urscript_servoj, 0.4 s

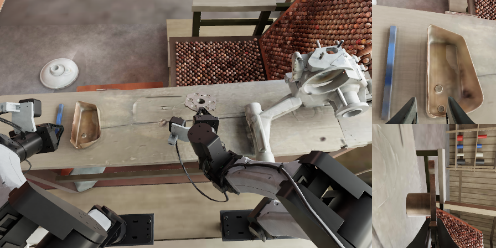R joints 43 83 18 39 38 -70, 314 -53 88, 94 2 -35, 35 -5 94, 5. L joints 51 77 48 -38 37 37, 258 357 115, 67 -14 -73, 2 -98 20, 27. Camera -6 17 715, 41 -3 -91, -4 -100 2
servoj([0.7433, 1.4496, 0.3100, 0.6892, 0.6632, -1.2300]) # right
rq_move(242) # right
servoj([0.8913, 1.3440, 0.8398, -0.6645, 0.6490, 0.6523]) # left
rq_move(185) # left

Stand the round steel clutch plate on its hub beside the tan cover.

servoj([0.7454, 1.4604, 0.3066, 0.7352, 0.6754, -1.2303]) # right
rq_move(255) # right
rq_move(183) # left
